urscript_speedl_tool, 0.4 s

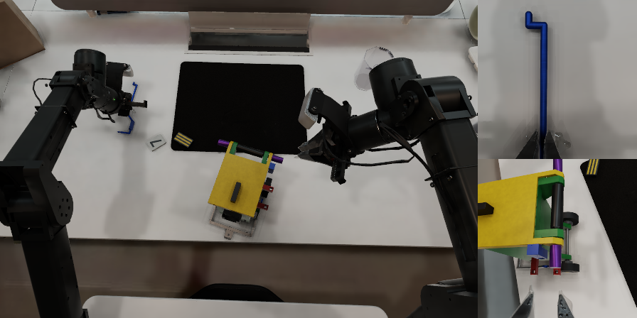R 127 533 216, -69 72 0, 29 27 92, 17. L -307 741 430, 10 94 34, 99 -5 -15, 4. Camera 756, 0 94 35, 100 0 0

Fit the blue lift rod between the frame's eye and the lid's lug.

speedl(in_tool([0.087, -0.029, -0.055, -0.32, 0.11, -0.46]), a=5) # right
rq_move(185) # right
speedl(in_tool([-0.006, 0.048, -0.091, -0.01, -0.08, -0.12]), a=5) # left
rq_move(255) # left
